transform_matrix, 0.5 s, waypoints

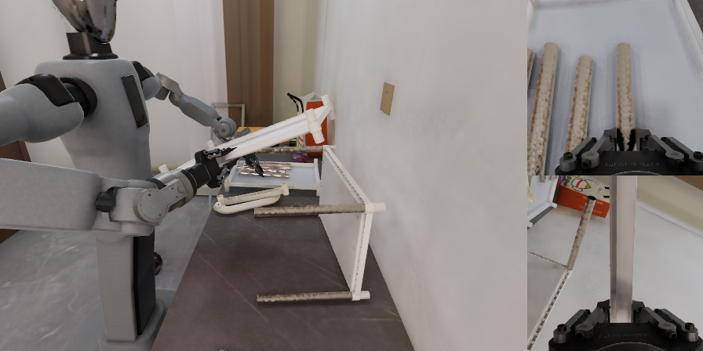R 400 -149 389, 48 88 7, -39 14 91, 21. L 430 508 41, 62 -7 -78, -12 -99 0, 21. Camera 514 -856 646, -5 91 -41, 100 6 0
right matrix: -0.789 -0.386 0.477 0.400 0.462 0.138 0.876 -0.149 -0.404 0.912 0.070 0.389; gripper: 0.021
left matrix: 0.779 -0.119 0.616 0.430 -0.093 -0.993 -0.074 0.508 0.620 0.001 -0.785 0.041; gripper: 0.021

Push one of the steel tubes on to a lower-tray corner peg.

right matrix: -0.794 -0.386 0.470 0.400 0.452 0.142 0.881 -0.149 -0.407 0.911 0.062 0.389; gripper: 0.000
left matrix: 0.780 -0.115 0.616 0.432 -0.094 -0.993 -0.067 0.509 0.619 -0.006 -0.785 0.042; gripper: 0.000
